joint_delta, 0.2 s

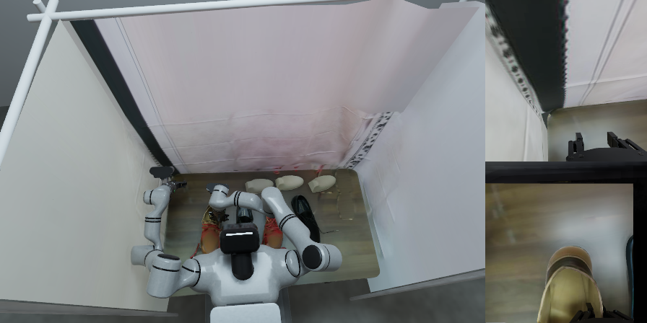R joints 92 124 -133 -41 -109 -72 255, 286 98 79, 1 9 -100, -15 -99 -9, 10. L joints -23 -105 80 91 150 78 -185, 470 280 152, 55 -9 -83, -15 -99 1, 42. Camera -141 -5 1459, 47 -2 -88, -8 -100 -2

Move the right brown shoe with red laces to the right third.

R513459514443510459528490 L500500500500500500500499
